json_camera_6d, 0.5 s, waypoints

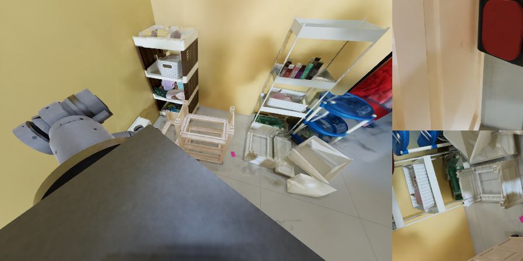R 508 344 53, 51 -12 85, -40 84 36, 106. L -312 162 1183, 10 38 92, -31 89 -33, 4. Base. Head 40 52. Camera 1114, -1 -62 -79
{"right": {"position": [0.508, 0.344, 0.053], "rotation": [0.762, 0.524, -0.381, -0.400, 0.843, 0.360], "gripper": 0.106}, "left": {"position": [-0.312, 0.162, 1.183], "rotation": [0.943, 0.255, -0.212, -0.315, 0.889, -0.333], "gripper": 0.004}, "base": [0.000, 0.000, 0.000], "head": [0.699, 0.908]}

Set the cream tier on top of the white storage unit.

{"right": {"position": [0.508, 0.344, 0.052], "rotation": [0.762, 0.523, -0.381, -0.399, 0.843, 0.360], "gripper": 0.106}, "left": {"position": [-0.317, 0.051, 1.039], "rotation": [0.944, 0.251, -0.213, -0.312, 0.891, -0.331], "gripper": 0.000}, "base": [0.000, 0.000, 0.000], "head": [0.698, 0.908]}
